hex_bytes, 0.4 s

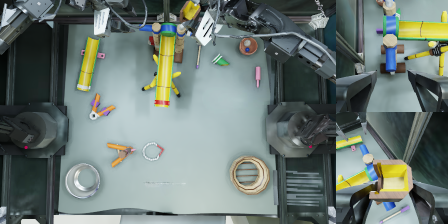R 64 607 315, -58 71 40, 55 -2 84, 44. L -103 636 314, 66 75 -5, -12 4 -99, 42. Camera 854, 0 100 7, 100 0 0

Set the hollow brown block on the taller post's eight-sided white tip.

84677781985F7EB7FEFFF80080080080080080050A
